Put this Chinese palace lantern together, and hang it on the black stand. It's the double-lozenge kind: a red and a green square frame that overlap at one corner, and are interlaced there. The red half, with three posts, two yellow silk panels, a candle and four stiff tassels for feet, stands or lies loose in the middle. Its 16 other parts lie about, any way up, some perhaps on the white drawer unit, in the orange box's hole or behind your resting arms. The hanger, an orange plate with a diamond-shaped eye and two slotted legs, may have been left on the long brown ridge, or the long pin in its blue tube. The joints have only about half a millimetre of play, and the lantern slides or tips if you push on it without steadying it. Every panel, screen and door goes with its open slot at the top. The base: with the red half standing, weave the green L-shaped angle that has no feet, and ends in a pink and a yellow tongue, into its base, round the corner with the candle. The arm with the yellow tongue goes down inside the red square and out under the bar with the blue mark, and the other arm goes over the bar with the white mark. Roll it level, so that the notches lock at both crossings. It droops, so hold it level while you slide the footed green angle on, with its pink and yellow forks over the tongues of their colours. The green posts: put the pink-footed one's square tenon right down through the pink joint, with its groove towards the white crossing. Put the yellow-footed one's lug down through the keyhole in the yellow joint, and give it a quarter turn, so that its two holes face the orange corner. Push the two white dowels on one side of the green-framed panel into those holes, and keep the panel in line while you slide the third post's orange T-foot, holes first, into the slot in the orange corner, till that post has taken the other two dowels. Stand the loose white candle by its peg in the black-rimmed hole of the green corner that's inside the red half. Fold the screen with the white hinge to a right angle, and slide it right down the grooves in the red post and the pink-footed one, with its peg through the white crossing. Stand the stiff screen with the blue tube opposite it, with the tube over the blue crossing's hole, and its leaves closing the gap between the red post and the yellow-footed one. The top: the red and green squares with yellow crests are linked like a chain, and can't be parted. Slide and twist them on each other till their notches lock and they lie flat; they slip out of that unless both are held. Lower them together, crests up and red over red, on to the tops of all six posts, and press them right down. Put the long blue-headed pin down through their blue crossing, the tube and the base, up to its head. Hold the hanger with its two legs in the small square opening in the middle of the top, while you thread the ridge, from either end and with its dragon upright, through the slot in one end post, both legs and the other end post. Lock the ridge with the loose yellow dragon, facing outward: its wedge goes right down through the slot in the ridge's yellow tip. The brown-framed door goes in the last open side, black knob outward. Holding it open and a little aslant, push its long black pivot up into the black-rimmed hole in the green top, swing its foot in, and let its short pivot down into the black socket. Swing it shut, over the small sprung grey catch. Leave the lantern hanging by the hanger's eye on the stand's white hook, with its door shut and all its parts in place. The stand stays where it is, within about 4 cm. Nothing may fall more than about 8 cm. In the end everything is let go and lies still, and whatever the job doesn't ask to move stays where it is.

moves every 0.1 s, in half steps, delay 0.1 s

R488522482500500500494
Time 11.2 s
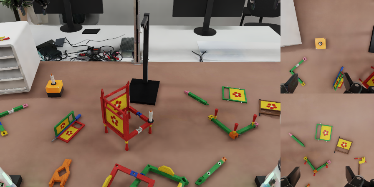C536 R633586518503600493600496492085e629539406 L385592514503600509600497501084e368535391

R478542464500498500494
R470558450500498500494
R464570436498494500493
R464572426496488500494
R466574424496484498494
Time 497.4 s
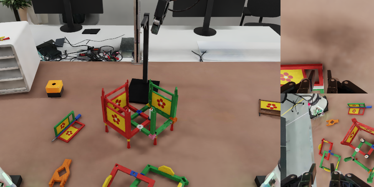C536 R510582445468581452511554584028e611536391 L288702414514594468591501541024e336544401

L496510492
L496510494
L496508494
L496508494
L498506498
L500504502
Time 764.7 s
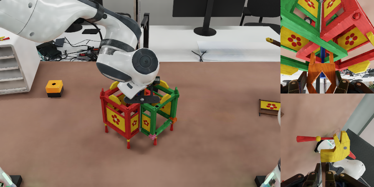C536 R683625483473552419549435441010e647579446 L499641455497571570400500496055e401541372

R426532506474510488491
R420536496474508490491
R416540486474510490491
R418542480474510492491
R410546472474510490491
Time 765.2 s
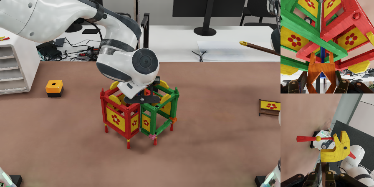C536 R670627482474540412535419453010e641583449 L499641455497571570400500496055e401541372

R406548466474510490491
R404550461474510490491
R402554457476508490491
R402556455476506490491
R402558453478506488491
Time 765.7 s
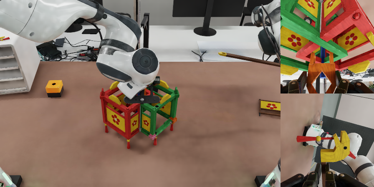C536 R656632476475525406523408469010e629582450 L499641455497571570400500496055e401541372

R424548464486506494491e456480488
R426550462488506494491e458482488
R426552460488506492491
R416556456484506490491
R428550464488504494491
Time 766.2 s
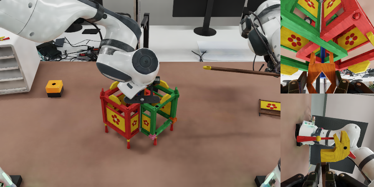C536 R644638470477514404512402483010e620582449 L499641455497571570400500496055e401541372

R430550466488502496491
R436550472490502496491
R440550474490504494491
R446550478492504496491
R458546482494504498491
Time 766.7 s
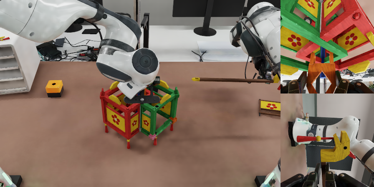C536 R634642464479506402505400493010e613582448 L499641455497571570400500496055e401541372

R464546488496504498491
R468544490496504500491
R468544492496502500491
R468542492496502500491
R468542492
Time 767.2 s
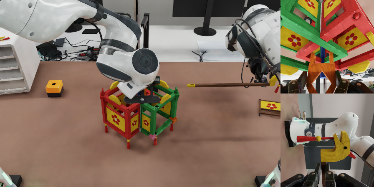C536 R630645462480502402501400498010e610583447 L499641455497571570400500496055e401541372

R466542492496504500491
R470538494
R476536496
R480532496
R482530498500504504491
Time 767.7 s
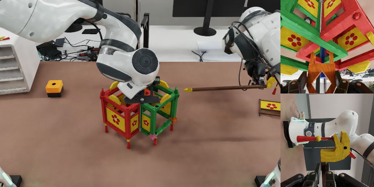C536 R627646461481500402498400500010e608584448 L499641455497571570400500496055e401541372

R482528498500504506491
R482528498500504506491
R486526498
R492520498
R498512500
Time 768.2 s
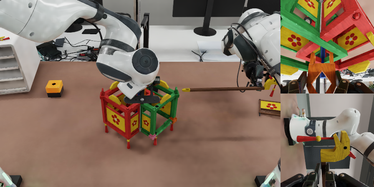C536 R625649461479499402500400501010e607586448 L499641455497571570400500496055e401541372

R500504500
hold
R500496502
R500496502
R500496502
R500496502
R500496502
R500496502
R500496502
hold
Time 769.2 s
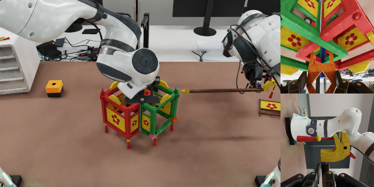C536 R625650461479499402500400501010e607587448 L499641455497571570400500496055e401541372

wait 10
R498502498
R494502498
R490502498500502498491
R488502498
R486502496
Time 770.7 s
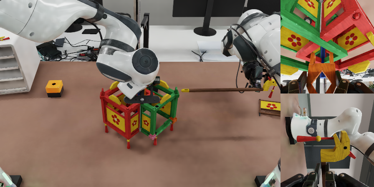C536 R624650461479500402501400500010e607586448 L499641455497571570400500496055e401541372

R484502496
R488500496
R490500496
R494500496
R494500496
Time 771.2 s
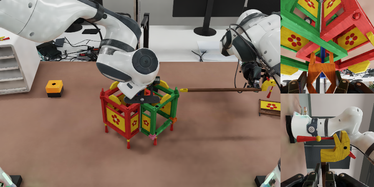C536 R623650461479500402502400499010e606586448 L499641455497571570400500496055e401541372

R494500496
R494500496
R496500496
R496500496
R498500496
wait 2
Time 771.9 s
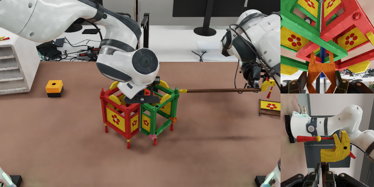C536 R622650460478500402500400500010e606586448 L499641455497571570400500496055e401541372

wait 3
R498498500
R494498500
R490498500
R488498500
R488498500
R490496498
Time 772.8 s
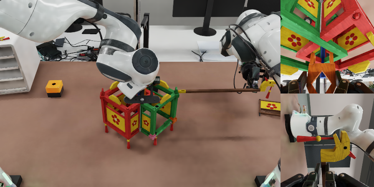C536 R621651460478500402500400500010e605586448 L499641455497571570400500496055e401541372

R490496498
R490496498
R488496498
R488496498
R488496498
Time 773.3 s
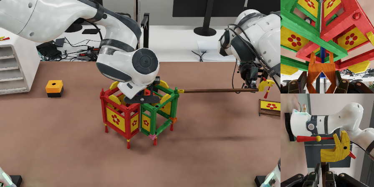C536 R619651460479500402500400500010e605586447 L499641455497571570400500496055e401541372

R488496498
R488496498
R490496498
R492496498
R494496498
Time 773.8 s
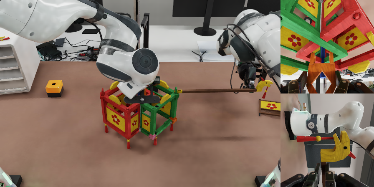C536 R617651460479500402500400500010e604585447 L499641455497571570400500496055e401541372

R496496498
R498496498
R498496498
R498496498
R498496500
hold
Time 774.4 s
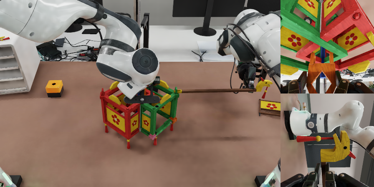C536 R617650460478500402499400500010e604585447 L499641455497571570400500496055e401541372

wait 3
R490498500
R480498498
R472498498
R468498498
R466498498
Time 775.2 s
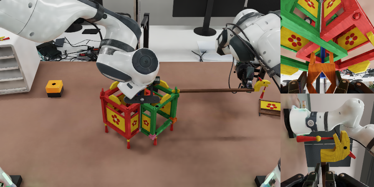C536 R614650460478500402499400500010e603585446 L499641455497571570400500496055e401541372

R466496498
R468496498
R468496498
R470498498
R470498496
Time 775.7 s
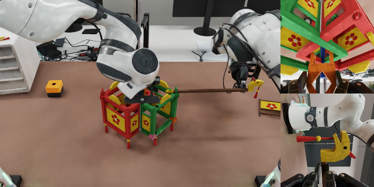C536 R608650460478501402499400500010e600584445 L499641455497571570400500496055e401541372

R470498496
R468496496
R468496498
R468496498
R468498498
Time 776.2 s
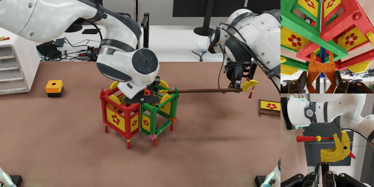C536 R601650459478501402499400500010e598584444 L499641455497571570400500496055e401541372

R468498498
R468498498
R468498498
R470498498
R474498498
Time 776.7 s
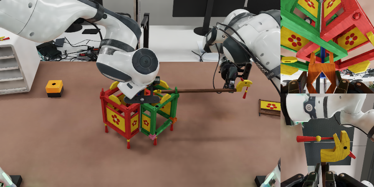C536 R595650459478501402499400499010e596584443 L499641455497571570400500496055e401541372

R478498498
R482498498
R482498500
R482498500
R484498500
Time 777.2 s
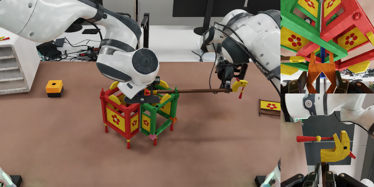C536 R591650459478501402499400499010e594584442 L499641455497571570400500496055e401541372

R490498500
R496498500
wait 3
R496498502
R494498502
R492498502 L500502500
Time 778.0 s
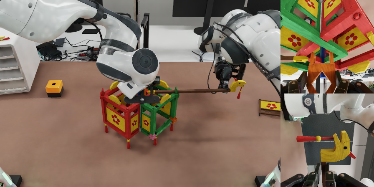C536 R589650458478500402499400500010e593584441 L499641455497571570400500496055e401541372

R490498502
R488498502
R488498502
R488498502
R488498502
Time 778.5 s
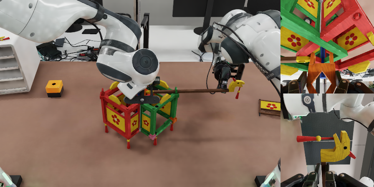C536 R587650458478500402499400500010e593584441 L499641455497571571400500496055e402541372

R486498502
R486498502
R486500502
R486500502
R490500502
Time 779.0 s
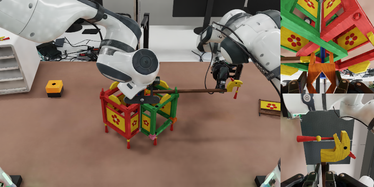C536 R585650458478500403499400500010e593584441 L499641455497571571400500496055e402541372

R494500504
R496500504
R498500504
R498500504
R498500504
R498500504
R498500504
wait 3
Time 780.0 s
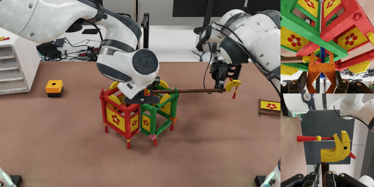C536 R584650458478500402500400500010e592584441 L499641455497571571400500496055e402541372

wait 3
R496502500
R490502500
R484502500
R482502500
R480504500
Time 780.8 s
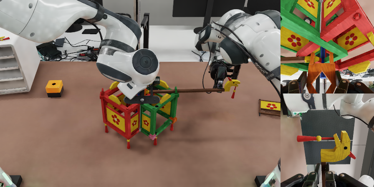C536 R582650458478500402500400500010e592584441 L499641455497571571400500495055e402541372

R480504500
R480504500
R482506500
R484506500
R486506500
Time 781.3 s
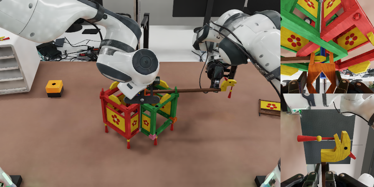C536 R578649458478500402500400500010e591584440 L499641455497571571400500495055e402541372

R486506500
R486506500
R486506500
R486508500
R488508500
